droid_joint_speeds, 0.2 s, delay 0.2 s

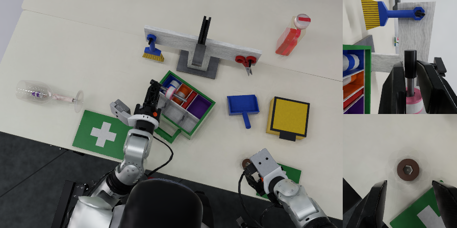R joints -1 -109 22 -34 75 21 11, 206 -198 55, 36 37 -86, 72 -69 1, 47. L joints -16 8 -22 -35 -77 -25 54, 332 104 157, 98 2 -18, 18 1 98, 13. Camera 74 -2 940, 25 6 -97, 24 -97 0

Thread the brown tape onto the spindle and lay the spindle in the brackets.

[0.02, 0.01, -0.01, -0.02, 0.01, 0.00, -0.02, 0.41, 0.00, 0.00, 0.00, 0.00, 0.00, 0.00, 0.00, 1.00]
